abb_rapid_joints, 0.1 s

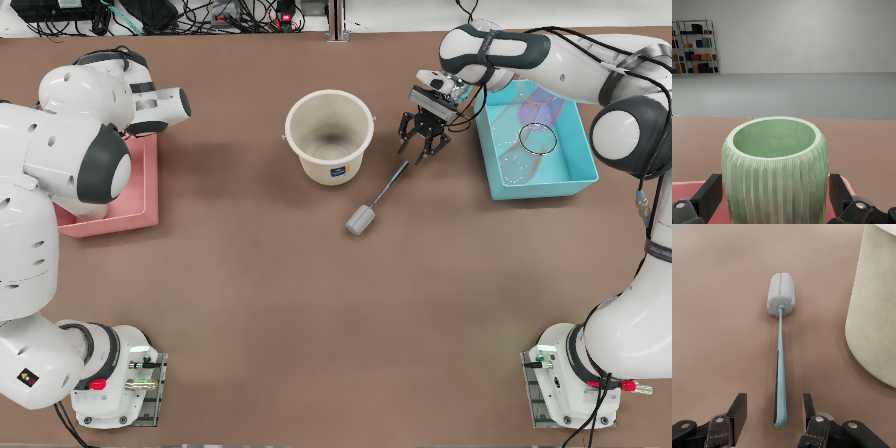R joints 1 49 23 -87 23 106 -132, 506 -188 68, -57 45 -69, 63 77 -2, 48. L joints -36 42 31 -112 56 108 -144, 542 712 135, -9 97 -22, 100 9 -1, 86. Camera -62 -14 1057, 35 2 -94, 0 -100 -2
T_ROB_R: MoveAbsJ [0.8,49.4,22.6,-86.9,22.8,106.0,-131.6], vmax, fine, tool0;
T_ROB_R: g_MoveTo 48.2;
T_ROB_L: MoveAbsJ [-36.3,42.2,30.7,-112.5,56.4,108.2,-143.9], vmax, fine, tool0;
T_ROB_L: g_MoveTo 86.0;

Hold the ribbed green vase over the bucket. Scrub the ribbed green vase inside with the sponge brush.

T_ROB_R: MoveAbsJ [0.8,51.2,23.3,-88.8,23.3,109.6,-133.5], vmax, fine, tool0;
T_ROB_R: g_MoveTo 47.9;
T_ROB_L: MoveAbsJ [-36.9,41.3,31.5,-114.6,59.4,110.0,-145.1], vmax, fine, tool0;
